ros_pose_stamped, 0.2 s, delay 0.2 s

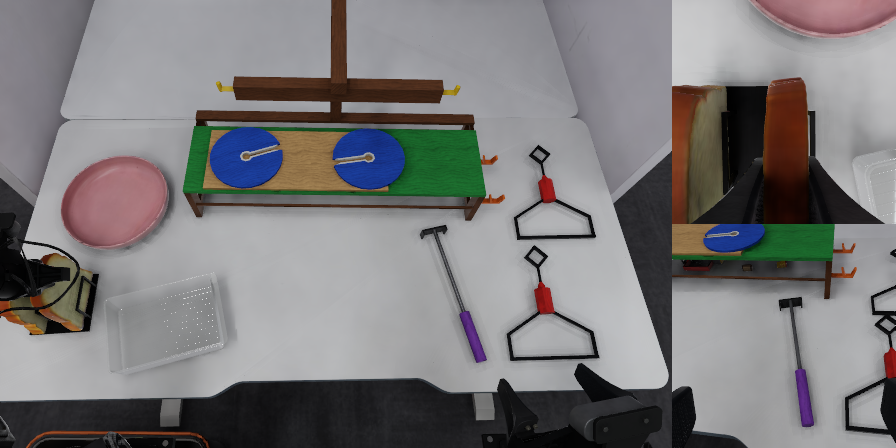R 96 -266 243, 84 18 -51, 17 -98 -7, 100. L 280 464 129, 32 -3 -95, 5 -100 5, 16. Camera 13 6 849, 45 -2 -89, -1 -100 2
right_pose: {position: {x: 0.0961, y: -0.2658, z: 0.2428}, orientation: {x: -0.866, y: -0.054, z: -0.491, w: 0.074}}
right_gripper: {position: 0.0998}
left_pose: {position: {x: 0.2798, y: 0.4640, z: 0.1289}, orientation: {x: 0.987, y: 0.030, z: 0.159, w: 0.022}}
left_gripper: {position: 0.0161}

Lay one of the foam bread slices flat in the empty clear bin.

left_pose: {position: {x: 0.2732, y: 0.4375, z: 0.2018}, orientation: {x: 0.985, y: 0.054, z: 0.164, w: 0.028}}
left_gripper: {position: 0.0152}
